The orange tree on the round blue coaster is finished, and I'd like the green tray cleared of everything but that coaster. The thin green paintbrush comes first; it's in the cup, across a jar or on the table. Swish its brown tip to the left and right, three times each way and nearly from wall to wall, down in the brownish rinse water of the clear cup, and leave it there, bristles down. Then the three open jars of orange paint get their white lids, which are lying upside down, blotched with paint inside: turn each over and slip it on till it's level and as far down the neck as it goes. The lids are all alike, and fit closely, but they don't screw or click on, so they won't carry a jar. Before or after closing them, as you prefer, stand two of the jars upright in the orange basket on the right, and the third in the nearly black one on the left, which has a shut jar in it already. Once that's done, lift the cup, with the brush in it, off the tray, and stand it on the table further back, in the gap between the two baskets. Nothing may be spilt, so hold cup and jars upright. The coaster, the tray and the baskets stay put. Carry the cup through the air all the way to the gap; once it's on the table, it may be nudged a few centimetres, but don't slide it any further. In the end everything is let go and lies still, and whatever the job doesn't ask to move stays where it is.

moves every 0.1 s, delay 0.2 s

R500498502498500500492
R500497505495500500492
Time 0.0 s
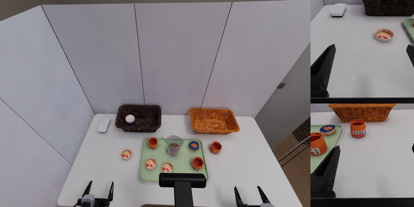C545 R598684301501503600600500499097 L433686307503509600600500497097

R500494510489501500484
R501491515484501500484
R503491518480502500484
R501493520477501501484
R501494521477502501484
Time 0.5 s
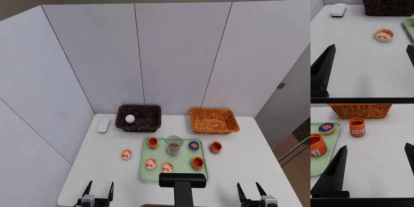C545 R598678305501518598600500499072 L433686307503509600600500497097

R502495521477503500484
R500498521478502500485
R491499521479497500490
R487501519483496498500
R488501518487498498500
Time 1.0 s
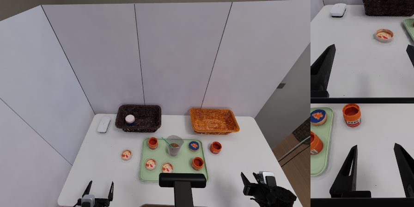C545 R598674313502550587600501497045 L433686307503509600600500497097

R475502516493492497500
R469501516497491496500
R461502514500489496500
R460501514502489496500
R465503511501489496500
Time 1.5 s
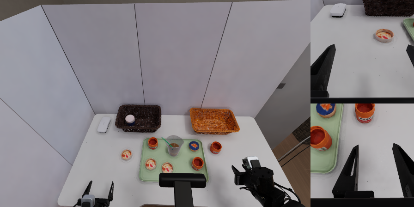C545 R588673321498557582600495506045 L433686307503509600600500497097

R467503511501491496500
R465501513502491495500
R462501513502489495500
R462502513502490495500
R463502513502491495500
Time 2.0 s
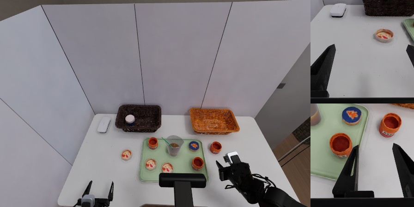C545 R570672327487553584597488523045 L433686307503509600600500497097

R462502513502490495500
R476503508501494497500
R476504508501494497500
R470502510502492496500
R463500513503490496500
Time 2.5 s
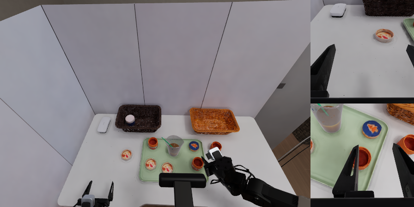C545 R556672333479551584592480535045 L433686307503509600600500497097

R476503508501494497500
R476504508501494497500
R469502510502492496500
R462501513503491496500
R476504508501494497500
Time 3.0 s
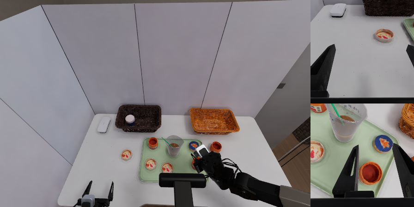C545 R542670338470548583585474546045 L433686307503509600600500497097

R476505508500494497500
R470502510502492496500
R466500512503491496500
R476505507501494497500
R480505506501496498500
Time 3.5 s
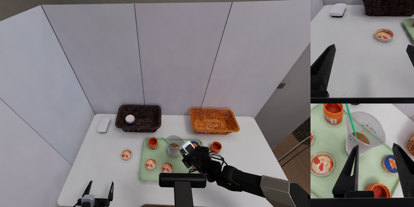C545 R528669343462546580576466556045 L433686307503509600600500497097

R481503506501495497500
R482502506501495498500
R485502505501496498500
R488503504500497498500
R490502503
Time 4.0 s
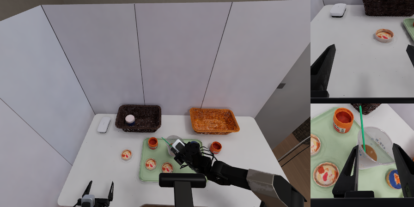C545 R520669346457546578570462561045 L433686307503509600600500497097

R491502502500498499500
R491502501
R492502502501498499500
R492502502501497499500
R495502501
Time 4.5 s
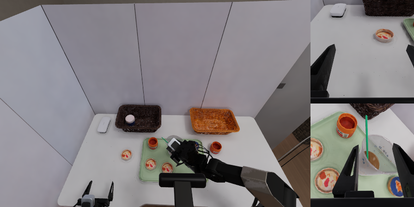C545 R516669347456546577568461562045 L433686307503509600600500497097

R498501501
hold
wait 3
R498502502
R497504505
R493509511
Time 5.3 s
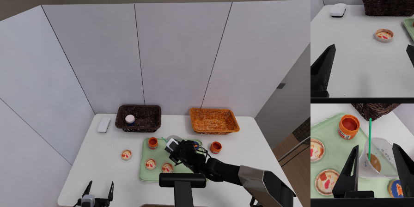C545 R514670348454545576566461564045 L433686307503509600600500497097

R490513517
R489516518
R490517516
R492515513
R496510508
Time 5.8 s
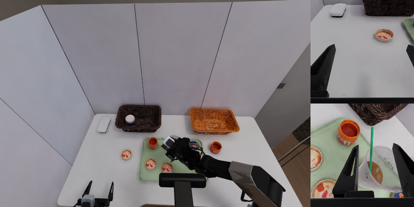C545 R510674354454545576566461564045 L433686307503509600600500497097

R497507507
R497505507499501500500
R497505507
R497506506
R497506506
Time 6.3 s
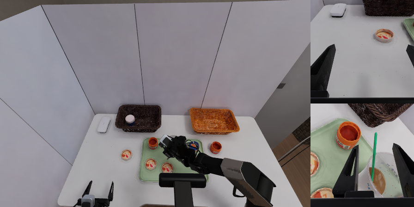C545 R508677357454545576566461564045 L433686307503509600600500497097

R498506507
R498505506
R500503504
R500502502
hold
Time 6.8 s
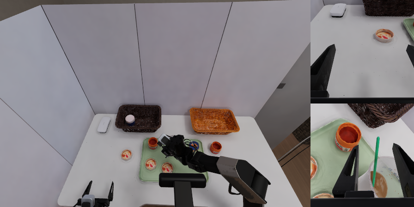C545 R506679359454546576566461564045 L433686307503509600600500497097

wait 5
R500500500500500500492
R500500500500500500492
R500500500500500500484
R500500500500500500484
R500500500500500500484
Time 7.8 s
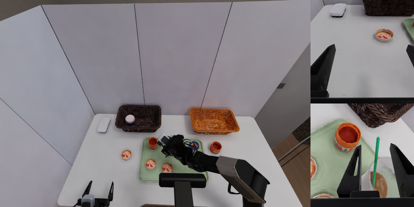C545 R506679360454546576567461564032 L433686307503509600600500497097

R500500500500500500485
R500500500500500500487
R500500500500500500490
R500500500500500500494
hold
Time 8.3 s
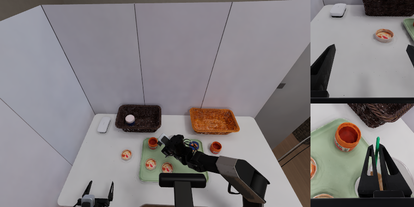C545 R506679360454546576567461564003 L433686307503509600600500497097

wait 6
R502498499500500502498
R503496499500500504498
R508491500500500510498
R512488499499500514498
R518486499499501516498
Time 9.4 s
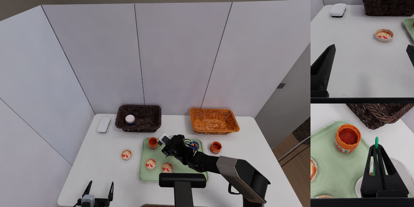C545 R507678360451543576569466564003 L433686307503509600600500497097

R520485498500500517498
R520487499500500516498
R518488500501501513498
R515490500501501511498
R510494499500501506498
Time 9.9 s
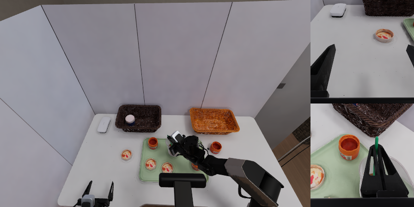C545 R514673360441529576575486564003 L433686307503509600600500497097

R509496499500501505498
R508495499500500506498
R509497500500500506498
R509496500500500507498
R509496499500501507498
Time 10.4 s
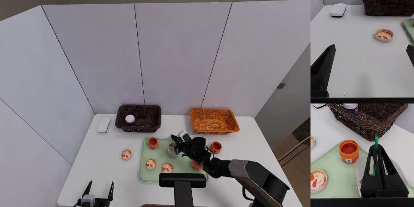C545 R518671360438522576577494564003 L433686307503509600600500497097

R508497500500501505498
R505498499
R503499500
hold
hold
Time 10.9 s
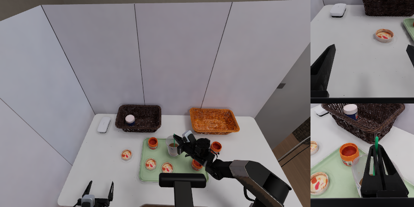C545 R520670359437518576577500564003 L433686307503509600600500497097

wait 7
R503500499 L500500500500500500492
R506500499 L500500500500500500492
R513500498 L500500500500500500491
R519501497 L500500500500500500494
R507500498
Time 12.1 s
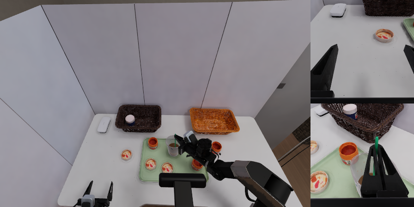C545 R523671359437518576577500564003 L433686307503509600600500497088

R492498499
R475500500
R465500500
R468505500
R475507500
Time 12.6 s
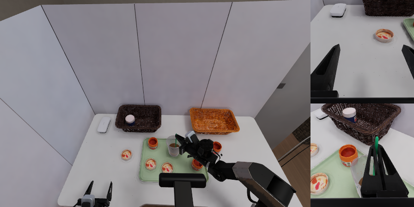C545 R519668359438516577578500563003 L433686307503509600600500497085

R493506500
R507504499
R522502499
R532501500
R530496500
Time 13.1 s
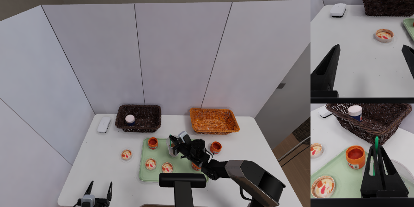C545 R517672358437519575577501564003 L433686307503509600600500497085

R523496499
R505496499
R490498500
R475500500
R465500500
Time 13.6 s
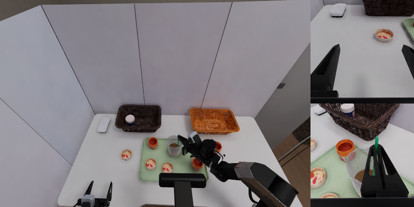C545 R525670358438517576578500563003 L433686307503509600600500497085

R468505500
R474507500
R493506500
R507505499
R522503499
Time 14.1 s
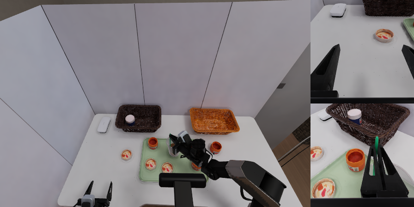C545 R514669359437516576577500563003 L433686307503509600600500497085

R532500500
R530496500
R523495499
R505497499 L500498502498500500500
R490498500 L500496505496500500500
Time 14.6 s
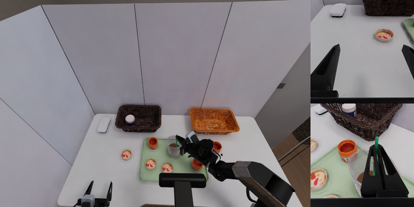C545 R525671358437518576577501564003 L433686307503509600600500497085

R475500500 L500492511490500500500
R465500500 L500488516485500500500
R468505500 L501487520480501500500
R474506500 L501491522478501501500
R493506500 L503493523477502501500
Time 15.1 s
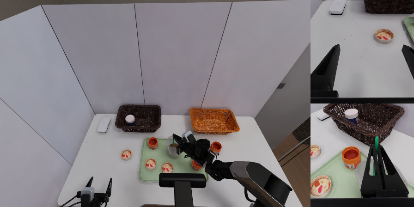C545 R516668359437516576577500563003 L433680312502523597600499498085

R507505499 L501495523477501500500
R522503499 L502498525478501500500
R532500500 L496503526479497501500
R530496500 L509513528479504501500
R523496499 L512520531479505501500
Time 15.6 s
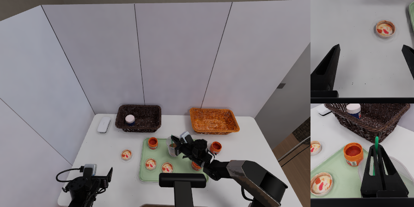C545 R521672359437519575577501564003 L434676321504553585600500495085

R509499502498500500498 L515527530481505502500
R499502507494500500498 L516531529484505502500
R495504509493500500498 L516529524487506501500
R493505511492500500499 L515528524487505501500
R491509513489500500498 L516528525488505502500
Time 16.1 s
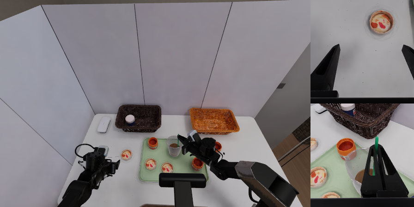C545 R526671360437521575577505564003 L440685334508572569599501488085

R491509513489500499498 L516527524488505502500
R494507509494500499498 L510521515491504501500
R495506508495500499499 L508517513493503501500
R495507507494500499498 L508515512494503501500
R495506508494500500499 L508514513495503500500
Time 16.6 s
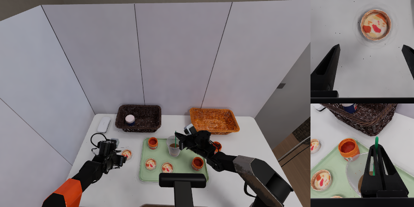C545 R523673364437532571577514563003 L446694342510582557598501482085

R496506506495500500498 L507513510495502500500
R497505505496500499499 L506510508496502501500
R497505504497500499498 L506508507497502501500
R497503504 L505507506497502500500
R497504504497500500498 L504507505497502500500
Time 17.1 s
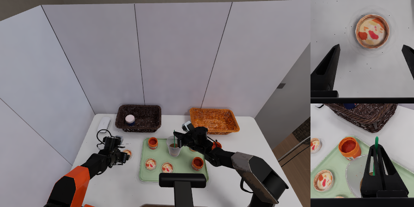C545 R521674367437536568577519561003 L449699347511585552598500479085

R497505504497500500498 L504507505497501500500
R498504504498500499499 L504507505497501501500
R499504502 L503505503
R499502501 L502503501
R499502501
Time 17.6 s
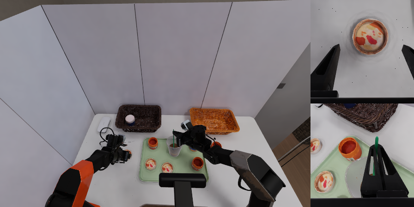C545 R520675368437539567577520561003 L450701349511587549597500477085

R499502501
R499502500
hold
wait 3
R500501500499500500540
R500501500499500500540
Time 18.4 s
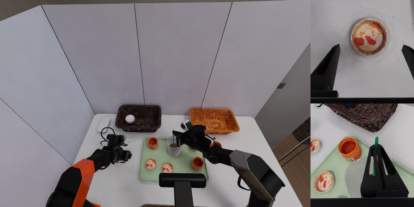C545 R520675368437539567577520561003 L450701349511587548597500477085

R500500500500500500540
R500499500500500501540
R500499500500500500540
R500499500500500500527
R500499500501500500511
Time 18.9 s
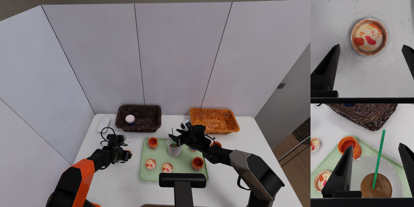C545 R520676368437540567577521561077 L450701349511587548597500477085

hold
hold
hold
hold
R507496494
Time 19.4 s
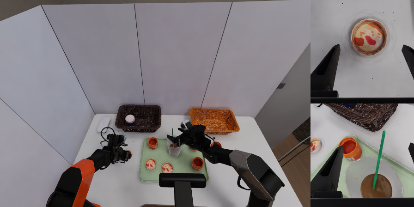C545 R520676368437539567577521561087 L450701349511587548597500477085

R513492487
R520486480498500501500
R523479476498500503500
R522476479495500506500
R518477481492499508500
R511480489489499510500
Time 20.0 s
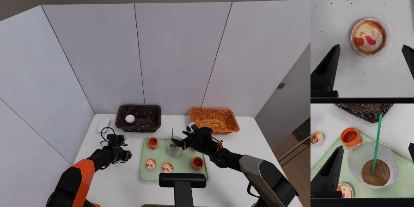C545 R527673359435542563575527560087 L450701349511587548597500477085

R505482494487499511500
R502484497486499511500
R501487498485499511500
R501488499485499511500
R502489499484499511500
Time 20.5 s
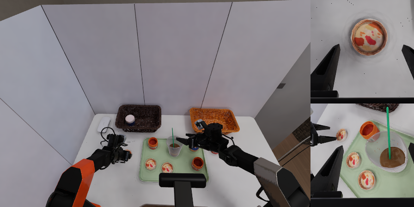C545 R530666355425543550566555552087 L450701349511587548597500477085

R501489499484498510500
R501490499485498510500
R501491499484499510500
R501492499484499510500
R500491499484498511500
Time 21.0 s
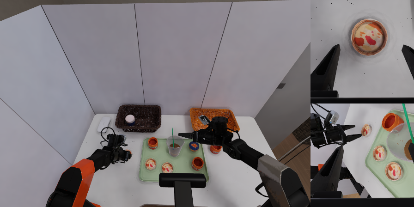C545 R530659352415539536550579535087 L450701349511587548597500477085

R501492500484498511500
R501492500484499510500
R501492500484499510500
R500490499485498511500
R501490500485498511500
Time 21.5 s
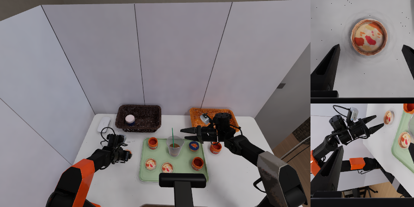C545 R529654350407529522532594510087 L450701349511587548597500477085

R501491499485498510500 L500503501
R501493499484498510500 L500505502
R500493498484498511500 L501513505
R501494499486499510500 L501518506
R501497500492499506500 L500516504
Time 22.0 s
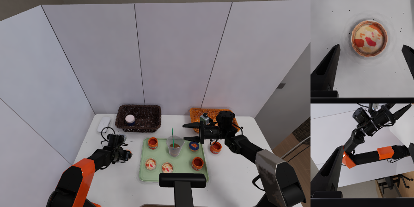C545 R529648349402514512512598483087 L451703351512586549597500477085

R501497500493499505500 L500514503
R500496499491499506500 L500513503
R500497499493499505500 L500513502
R501499500494499504500 L500511501
R501498500493499504500 L500509501
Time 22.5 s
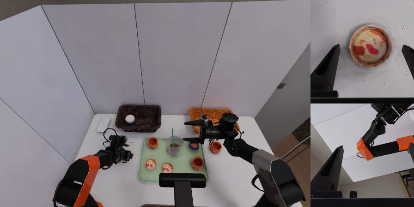C545 R529645348400504508501595468087 L451709352511587549597500477085

R501498500492500505500 L500509501
R500497500492499506500 L500509501
R500498500493499505500 L500509500
R500502501497500502500 L500506500
R500503501 L500503500
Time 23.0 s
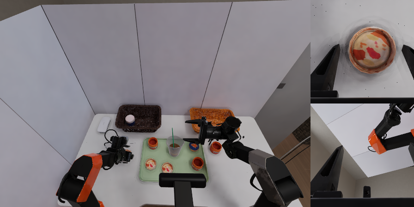C545 R529642347400496507493590456087 L451712353511587549597500477085

hold
hold
hold
hold
hold
hold
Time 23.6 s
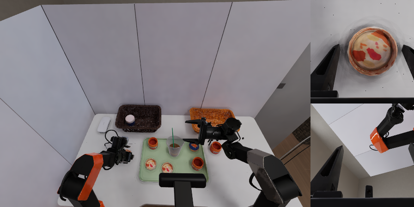C545 R529643347400495507493589455087 L451713353511587548597500477085

hold
L500500500500500499492
L500500500500500499492
L499500500500500500484
L499500500500500500484
L499500500500500500484
L499500500500500500484
L499500500500500500484
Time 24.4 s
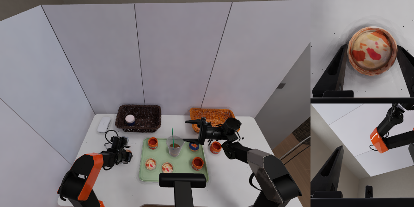C545 R529643347400495507493589455087 L452713353512587548597500476064

L499500500500500500492
L500500500500500500492
L500500500500500500492
hold
L500499500
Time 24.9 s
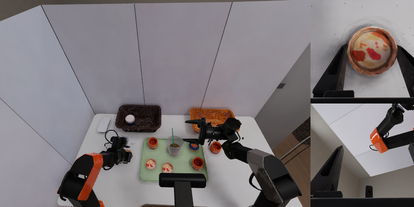C545 R529643347400495507493589455087 L451713353512587548597500476064

L500498500
L502489500
L503481499501500499490
L511469501505501495490
L517461502508502492490
L527458501511504489490
L533458500512504487490
L537459499513505486490
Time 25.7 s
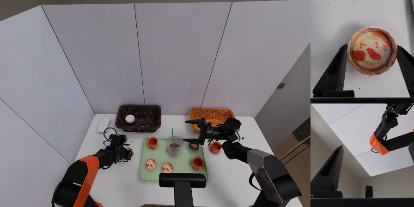C545 R529643347400495507493589455087 L456702353520583552596492475064

L539460499514505485490
L539461497514505484490
L539463495513506485490
L538463496513506485490
L539464496513506484490
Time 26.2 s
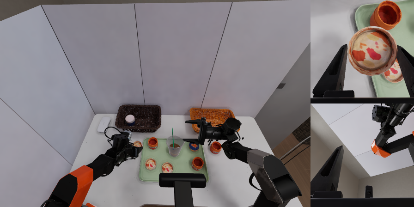C545 R529643347400495507493589455087 L474685353543563565590474466064

L539465495513506485490
L538466494513506485490
L538466495512505485490
L538467495511505485490
L539469495511505486490
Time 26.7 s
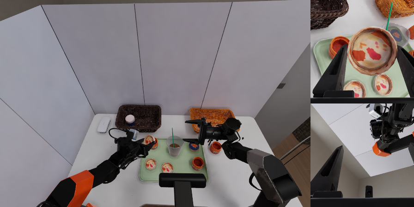C545 R529643347400495507493589455087 L492667352562532572578460451064

L538472496511505486490
L539473496510506486490
L539474497510505486490
L540474497510505486490
L541473497510506486490
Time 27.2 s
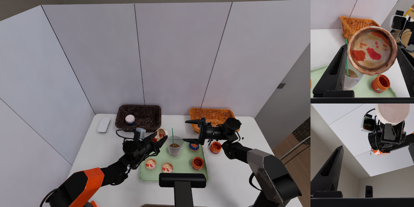C545 R529643347400495507493589455087 L509650350571500570562453437064

L527487498505504492490
L513501500
L505503500
L502500499
L502499499
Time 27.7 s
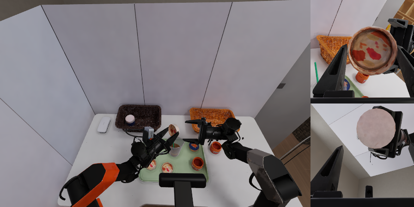C545 R529643347400495507493589455087 L519644349574485566553452430064

L502498499
L502499499
hold
hold
hold
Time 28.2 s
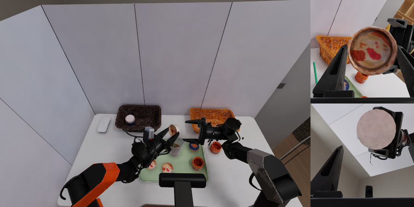C545 R529643347400495507493589455087 L519644349574485566552451430064

hold
R497500500
R494500500
R487501501
R481502501
R485502500
R487502500
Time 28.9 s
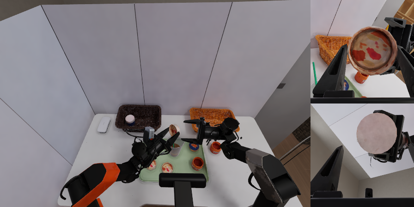C545 R526643348400495508492589456087 L519643349574485566552451430064

R487501500
R487501499
R489501500
R493500500
R493500500
